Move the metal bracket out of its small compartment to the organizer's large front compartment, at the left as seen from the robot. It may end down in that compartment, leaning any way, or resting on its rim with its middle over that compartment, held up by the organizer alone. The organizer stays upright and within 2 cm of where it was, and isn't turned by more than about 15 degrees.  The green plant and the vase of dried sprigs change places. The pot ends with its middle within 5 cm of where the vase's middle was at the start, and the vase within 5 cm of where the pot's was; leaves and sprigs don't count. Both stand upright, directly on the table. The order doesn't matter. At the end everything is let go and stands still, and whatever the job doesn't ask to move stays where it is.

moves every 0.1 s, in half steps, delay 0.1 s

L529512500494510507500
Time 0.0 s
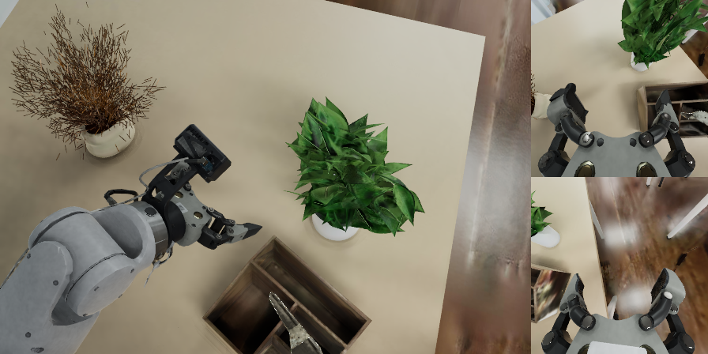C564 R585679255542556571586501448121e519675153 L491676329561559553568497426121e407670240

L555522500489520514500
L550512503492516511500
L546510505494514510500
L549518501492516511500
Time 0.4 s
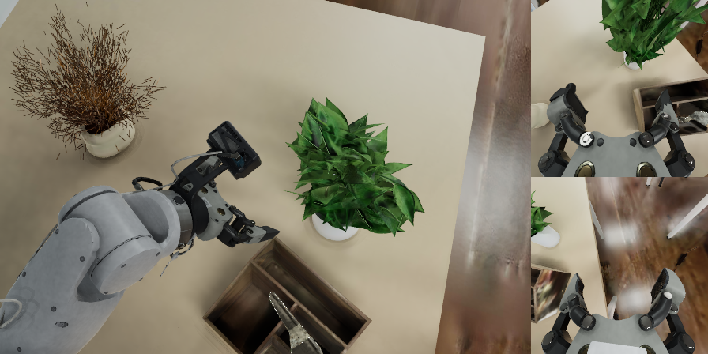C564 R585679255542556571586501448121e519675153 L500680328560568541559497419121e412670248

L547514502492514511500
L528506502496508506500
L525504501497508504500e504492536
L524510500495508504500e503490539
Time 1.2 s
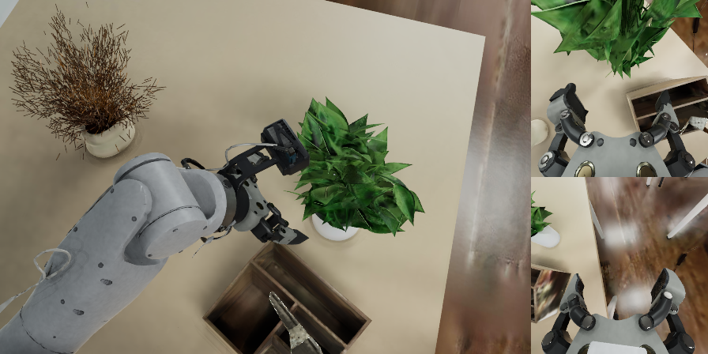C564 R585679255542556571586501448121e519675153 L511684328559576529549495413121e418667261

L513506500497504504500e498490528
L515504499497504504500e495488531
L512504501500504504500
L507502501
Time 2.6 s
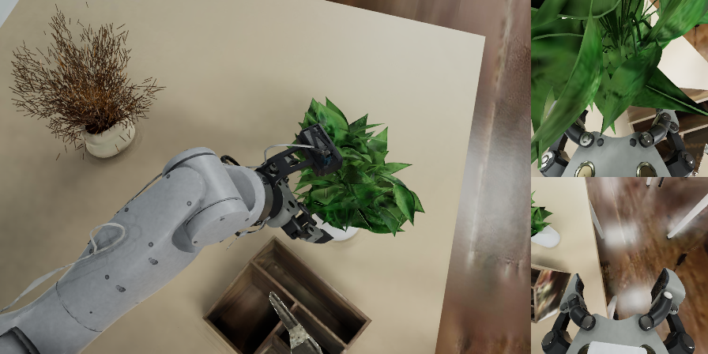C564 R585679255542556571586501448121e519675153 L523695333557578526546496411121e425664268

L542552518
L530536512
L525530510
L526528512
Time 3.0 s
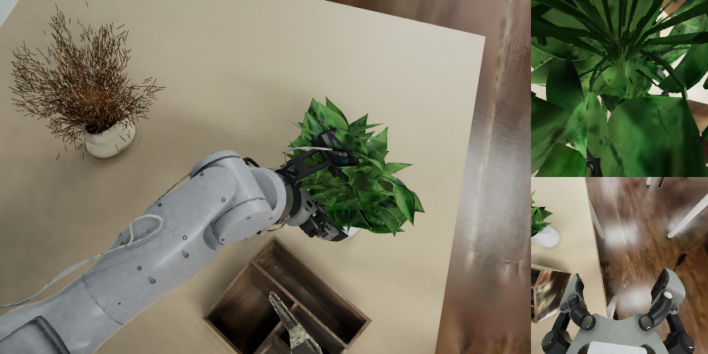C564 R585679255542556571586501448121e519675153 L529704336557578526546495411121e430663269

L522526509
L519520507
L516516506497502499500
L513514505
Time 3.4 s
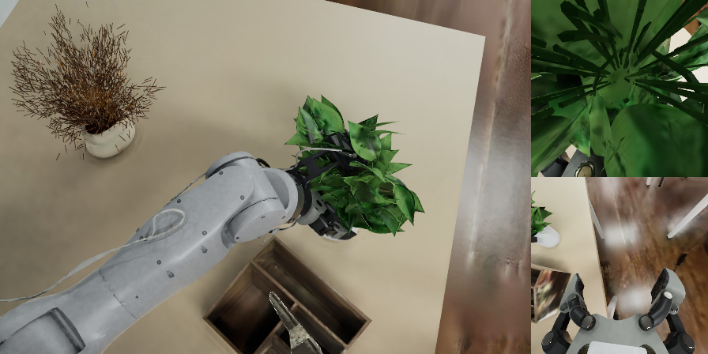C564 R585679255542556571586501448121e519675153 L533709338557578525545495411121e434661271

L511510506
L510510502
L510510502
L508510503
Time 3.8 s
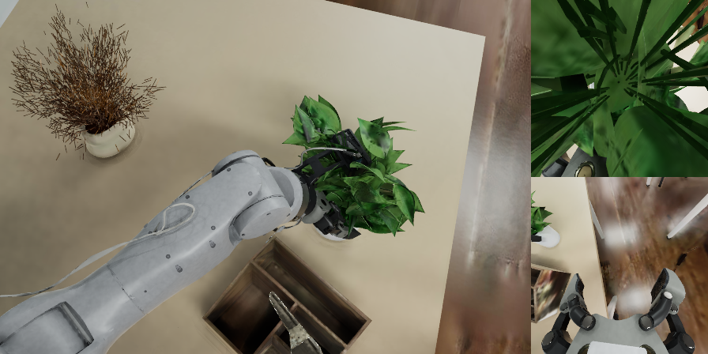C564 R585679255542556571586501448121e519675153 L535711339558578524545494411121e436660272

L508506503
L504502500
hold
hold
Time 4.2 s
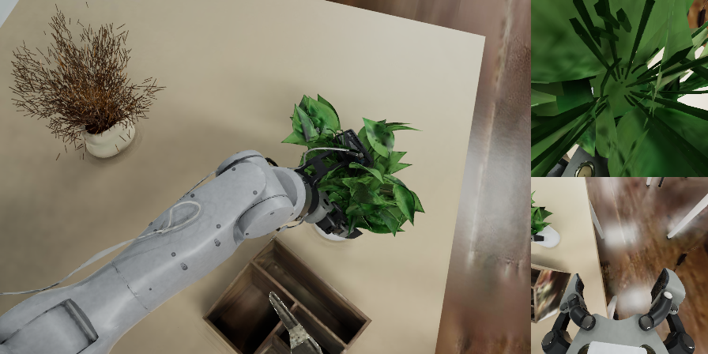C564 R585679255542556571586501448121e519675153 L536711340558578524545494411121e437659272

hold
hold
L502500499502500499460
L502500499500500500460
L499502498500500500460
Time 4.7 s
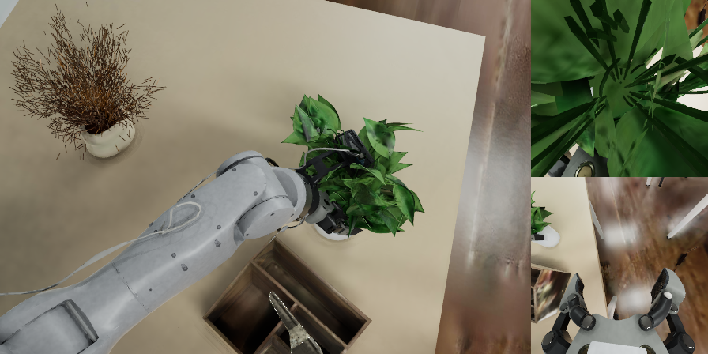C564 R585679255542556571586501448121e519675153 L536711340558578525545495411103e437659272

L498502501500498500460
L498502501500498500460
L498502501500500500460
hold
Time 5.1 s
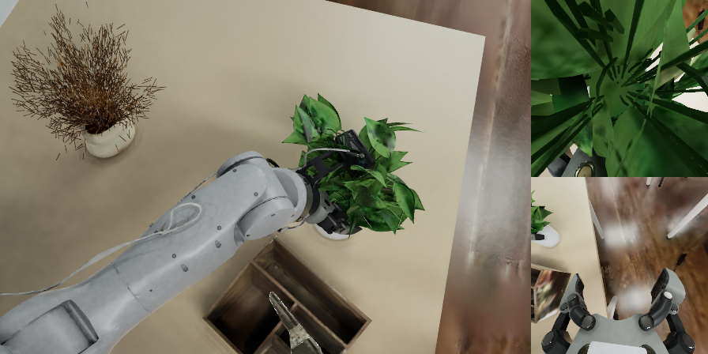C564 R585679255542556571586501448121e519675153 L536711340558578525545494411103e437659272

hold
L494464501
L490426502501498502490
L489396514
L483390519505500496490
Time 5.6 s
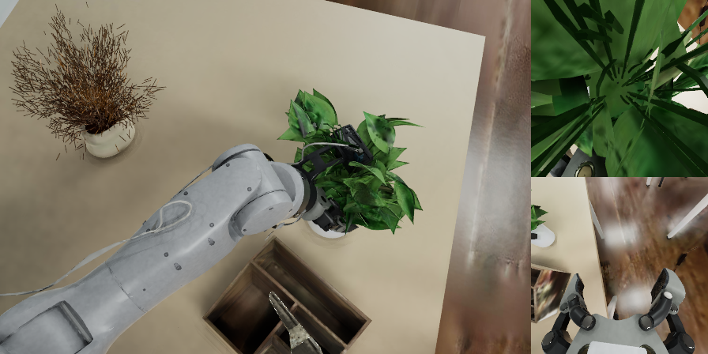C564 R585679255542556571586501448121e519675153 L533702339556579524546495411103e435660273

L488430517505500496490
L502468510
L505490502
L505490502
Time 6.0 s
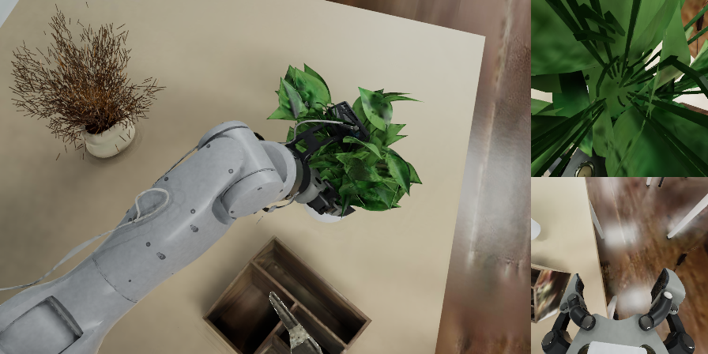C564 R585679255542556571586501448121e519675153 L531694341556579526546496412103e434659274

L505490502
L505490502
L505490502
L503492501
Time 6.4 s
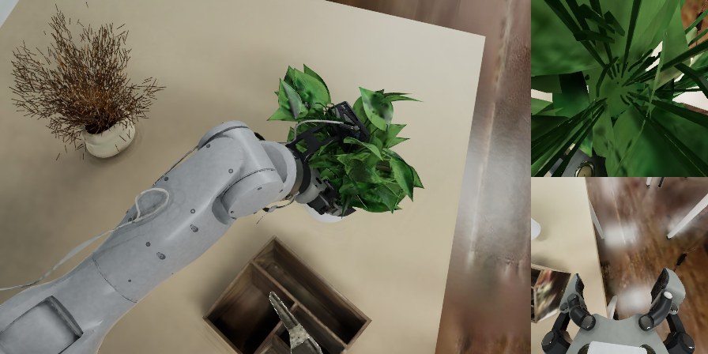C564 R585679255542556571586501448121e519675153 L531694341557578526546496411103e434659274

L503494501
hold
hold
hold
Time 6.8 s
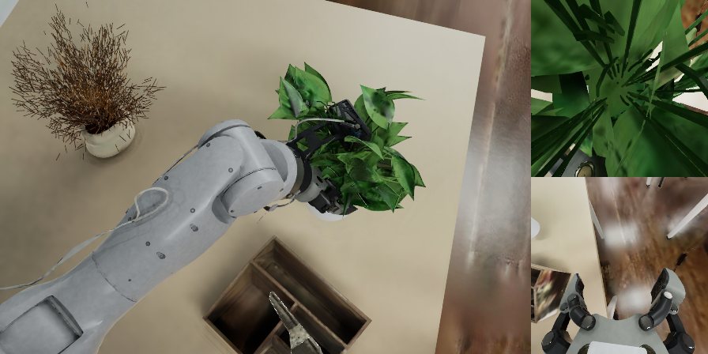C564 R585679255542556571586501448121e519675153 L531693341557578526546496411103e434659274

hold
L480500523500494500490
L460500546500490500490
L450502554500488500490
L452502553500488500490
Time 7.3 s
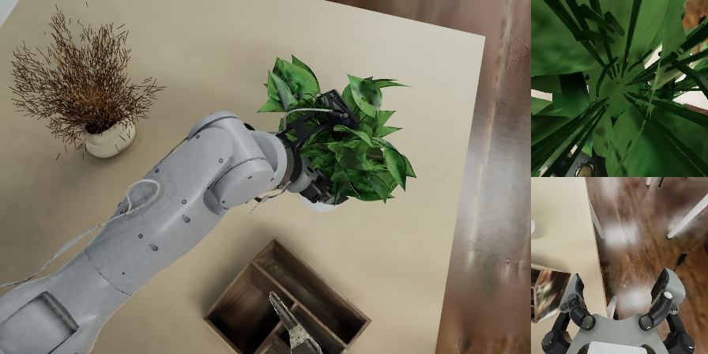C564 R585679255542556571586501448121e519675153 L525693348556578529551496414103e432659276

L452500553498488501490
L454500553498488501490
L454498553500488500490
L452500553500486500490
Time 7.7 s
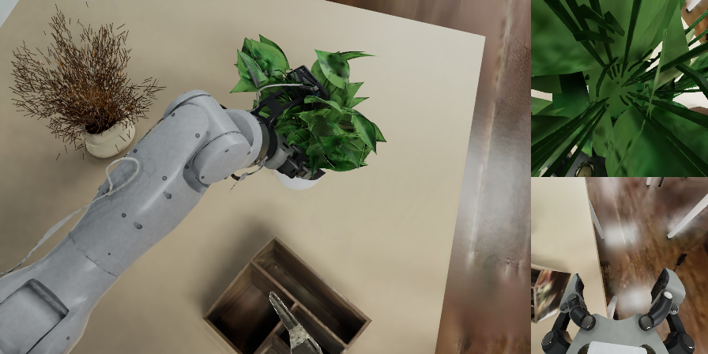C564 R585679255542556571586501448121e519675153 L516693358553578533558495418103e429657279

L453500551500486500490
L454500553500488500490
L451500556500488500490
L452498553500488500490
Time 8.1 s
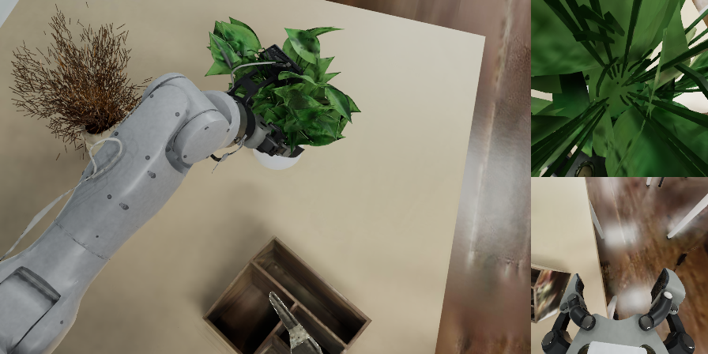C564 R585679255542556571586501448121e519675153 L507693369550578537565495424103e427656281

L453502551500486500490
L452506553500484500490
L451508552500484500490
L458526546500490500490
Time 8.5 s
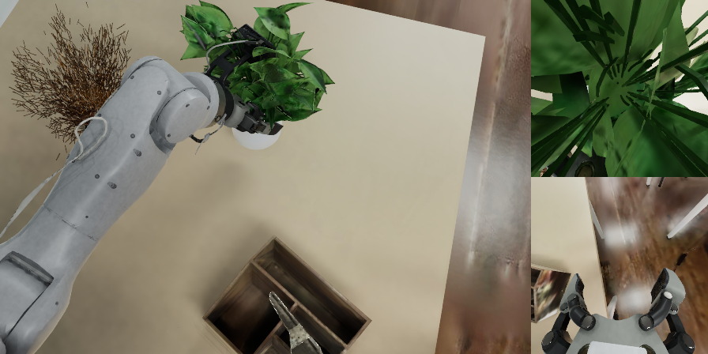C564 R585679255542556571586501448121e519675153 L498694380547578542572494431103e426653285

L463542539501494502490
L466548531499494503490
L482526517
L492524506
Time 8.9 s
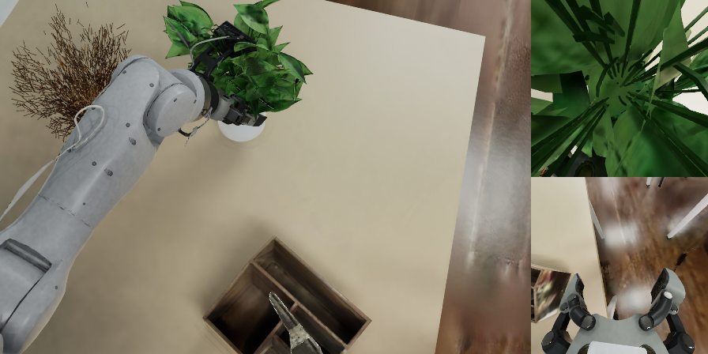C564 R585679255542556571586501448121e519675153 L492701386545578544574495433103e425652287

L499528503
L497534499
L501528497
L500520500
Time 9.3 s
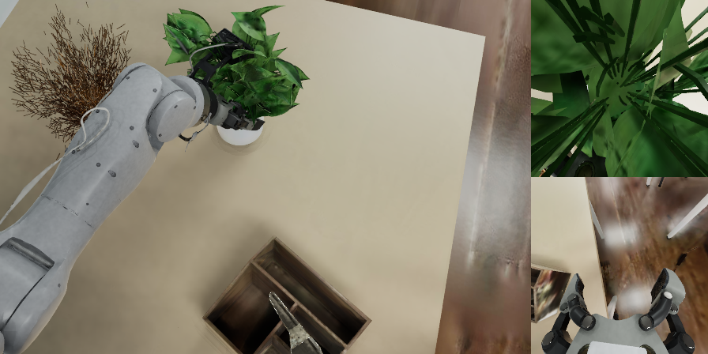C564 R585679255542556571586501448121e519675153 L492707386545578544574495433103e426651287

L499518498
L499516498
L499516498
L499516498
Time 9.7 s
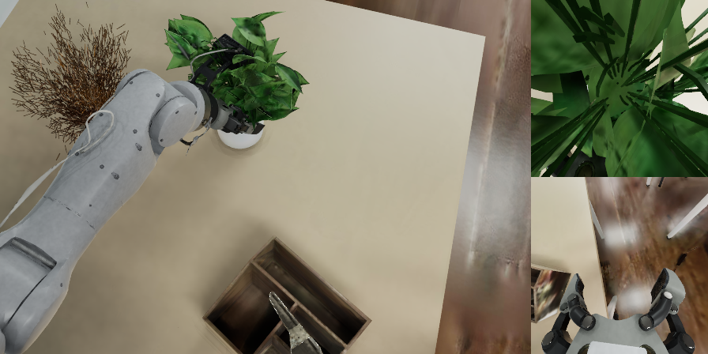C564 R585679255542556571586501448121e519675153 L492710386545578544574495433103e426651287

L500514500
L502508499
L502504499
hold
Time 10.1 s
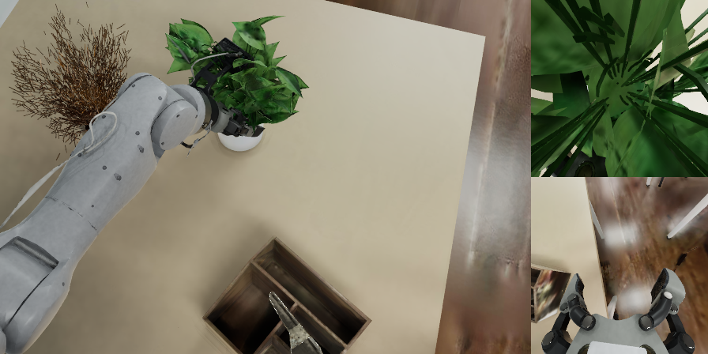C564 R585679255542556571586501448121e519675153 L492711386545578544574495433103e427651287

hold
hold
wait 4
L499502498498500501518
L499502498498500501518
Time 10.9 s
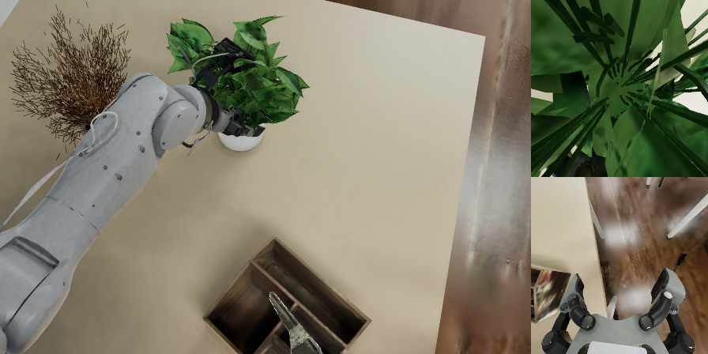C564 R585679255542556571586501448121e519675153 L492711386545578544574495433104e427651287

L499502498500500500515
L499504498
L497504499
hold
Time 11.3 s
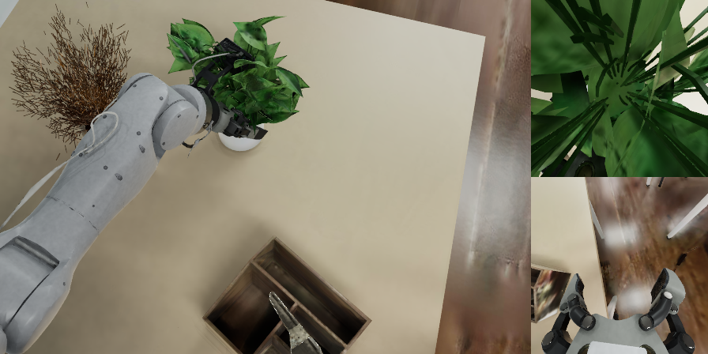C564 R585679255542556571586501448121e519675153 L492711386545578544574495433119e426651287

hold
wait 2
L482486480
L464472462
L461472463
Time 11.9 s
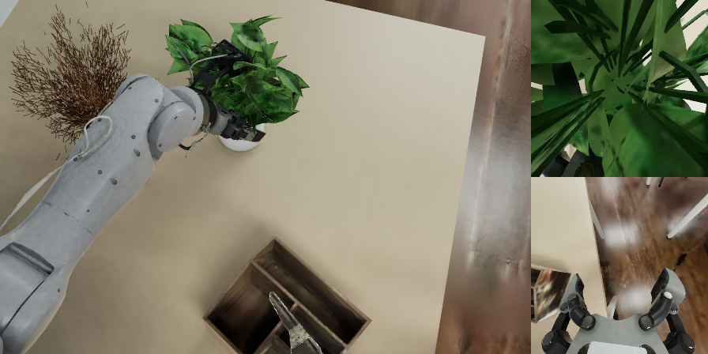C564 R585679255542556571586501448121e519675153 L489709382545578543574495433119e422654284

L459460460
L455446451
L450436451
L450436451
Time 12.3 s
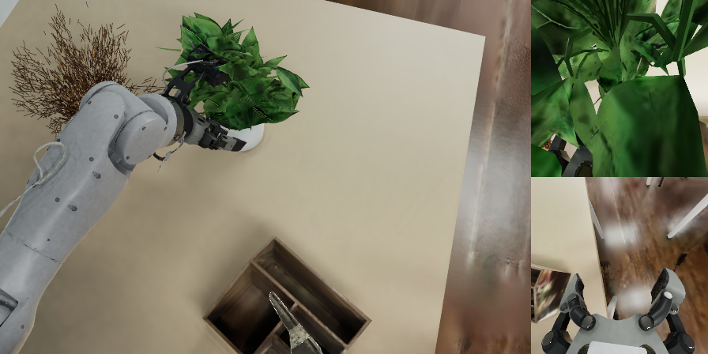C564 R585679255542556571586501448121e519675153 L480699372545578543574495433119e412660276

L451434452
L453434451
L472460473
L490486494
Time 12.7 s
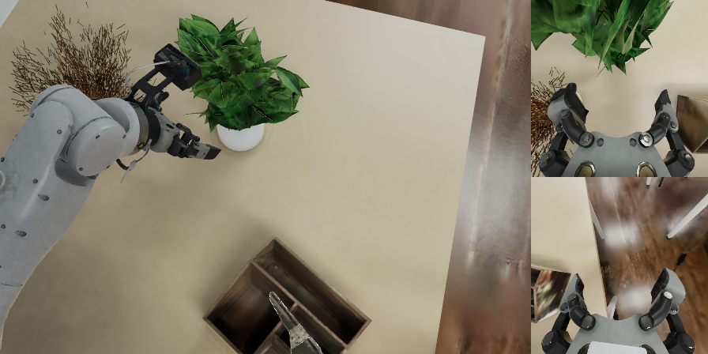C564 R585679255542556571586501448121e519675153 L472688364545578544574495433119e404662271

hold
hold
hold
hold
